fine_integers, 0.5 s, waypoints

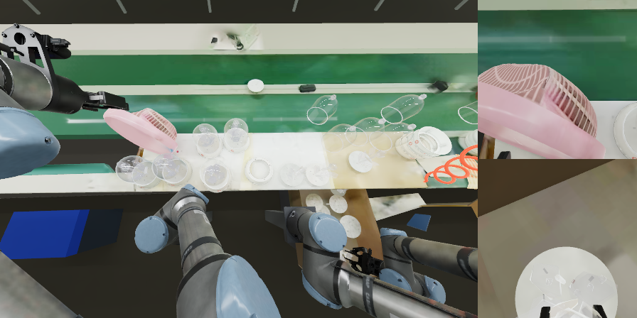R -185 -608 -158, 9 29 -95, 93 -37 -2, 33. L 370 373 418, 46 1 -89, 1 -100 -1, 88. Camera 87 7 766, 32 -1 -95, -2 -100 1
-18539,-60758,-15819,-24300,-16403,-3525,3254,36970,37338,41773,-30408,-145,-7437,8757

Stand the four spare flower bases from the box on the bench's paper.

-7905,-55747,3205,-24353,-14093,-735,0,36971,37339,41778,-30407,-145,-7438,8760
